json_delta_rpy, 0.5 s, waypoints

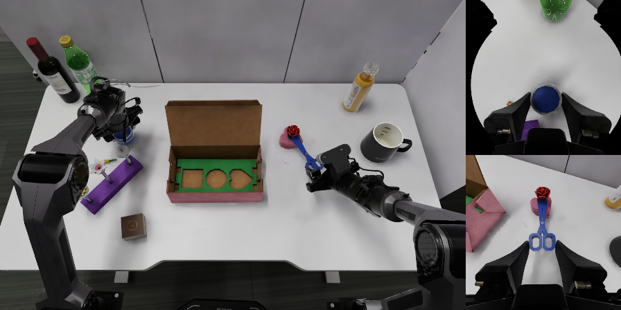R 360 -240 63, 63 31 -71, 44 -90 0, 48. L 476 320 47, 18 18 -97, 66 -75 -2, 58. Camera -7 -13 853, 45 1 -89, 2 -100 0

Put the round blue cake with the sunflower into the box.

{"right": {"grip": 0.41}, "left": {"position": {"x": 3.0, "y": 0.0, "z": 14.0}, "rotation": {"roll": -0.6, "pitch": -1.0, "yaw": -0.1}, "grip": 0.53}}
